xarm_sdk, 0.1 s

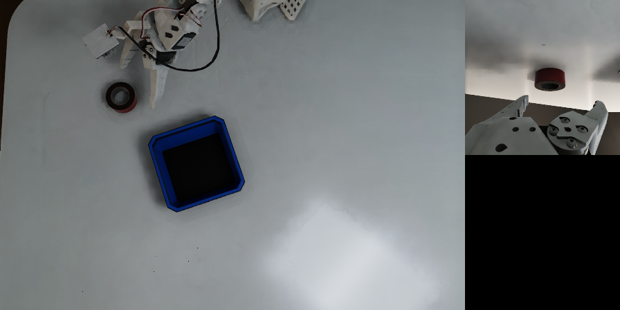R 111 -216 47, 31 -67 -68, 90 44 -2, 68. Camera 346 -73 679, -17 -1 -99, 6 100 -2
arm.set_servo_cartesian([111.5, -216.5, 47.4, -178.4, 47.4, 117.2])
arm.set_gripper_position(510)

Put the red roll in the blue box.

arm.set_servo_cartesian([112.3, -218.5, 44.8, -178.6, 45.7, 117.0])
arm.set_gripper_position(511)
